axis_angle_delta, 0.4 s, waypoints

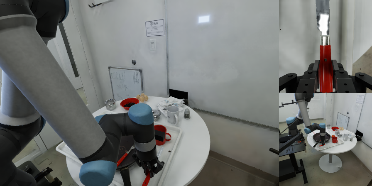R 349 -285 86, 0 0 -100, 9 -100 0, 15. Camera 67 -510 611, 71 56 -43, 56 -82 -12

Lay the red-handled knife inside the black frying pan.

position: 0.1 1.5 2.1; rotation: 0.26 0.04 -0.96 0.4; gripper: 0.0
